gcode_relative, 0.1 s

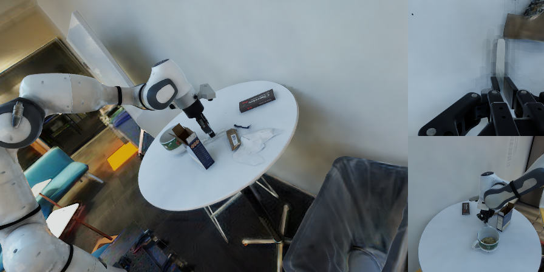R 647 -39 27, 2 -4 -100, -55 -83 2, 9. Camera 243 -757 516, 39 77 -50, 60 -63 -49

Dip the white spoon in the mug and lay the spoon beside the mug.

G91 G1 X-0.1 Y-0.6 Z-2.4 A-0.1 B0.1 C0.1 S0.1
